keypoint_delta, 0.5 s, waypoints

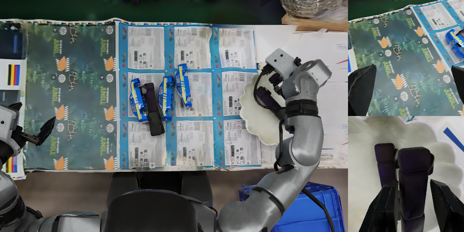R 338 782 179, 3 100 8, 76 -8 64, 34. L -276 674 85, 33 60 73, 93 -6 -37, 80. Camera 872, 5 99 12, 100 -5 0

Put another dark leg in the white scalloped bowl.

R503501498531497520480502476 L500500500
